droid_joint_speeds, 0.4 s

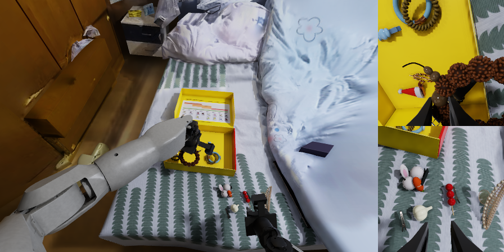R joints 31 -33 26 122 -35 -29 -38, 329 -168 131, 71 2 -71, 9 -99 6, 24. L joints 45 28 -71 -79 -33 22 69, 595 49 129, 13 -6 -99, -89 44 -14, 19. Torso joints -452. Base. Camera 161 61 876, 60 -1 -80, -2 -100 -1

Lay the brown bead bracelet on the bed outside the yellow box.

[0.00, 0.00, 0.00, 0.00, 0.00, 0.00, 0.00, 0.72, -0.33, 0.48, -0.02, -0.79, -0.04, 0.47, -0.04, 1.00, 0.000, 0.000, 0.000, 0.000]
